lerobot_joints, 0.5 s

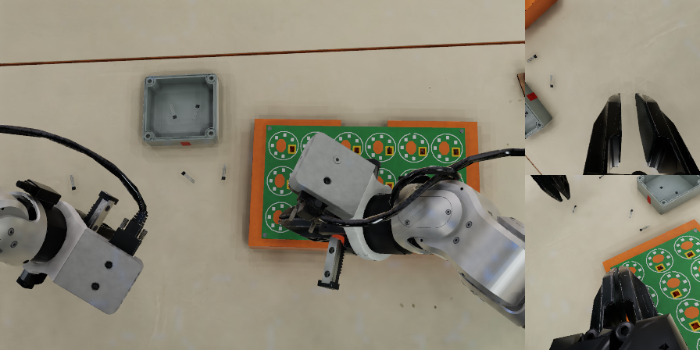R joints -56 -44 51 -4 43 36 34, 287 17 69, 15 77 -62, 98 -20 -1, 1. L joints -93 79 -113 6 -18 -24 -50, 258 188 51, -1 -30 -95, -84 53 -15, 14. Camera 163 -12 690, 26 9 -96, 1 -100 -8
{"right_j1.pos": -55.8, "right_j2.pos": -43.7, "right_j3.pos": 50.6, "right_j4.pos": -4.4, "right_j5.pos": 42.7, "right_j6.pos": 35.6, "right_j7.pos": 33.6, "right_grip.pos": 1, "left_j1.pos": -92.9, "left_j2.pos": 79.2, "left_j3.pos": -112.5, "left_j4.pos": 6.3, "left_j5.pos": -18.5, "left_j6.pos": -23.9, "left_j7.pos": -49.8, "left_grip.pos": 17}

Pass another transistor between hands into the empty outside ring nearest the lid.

{"right_j1.pos": -60.4, "right_j2.pos": -40.5, "right_j3.pos": 54.9, "right_j4.pos": 10.0, "right_j5.pos": 36.3, "right_j6.pos": 24.3, "right_j7.pos": 47.7, "right_grip.pos": 0, "left_j1.pos": -92.8, "left_j2.pos": 73.1, "left_j3.pos": -114.3, "left_j4.pos": 9.9, "left_j5.pos": -15.2, "left_j6.pos": -21.3, "left_j7.pos": -54.0, "left_grip.pos": 17}
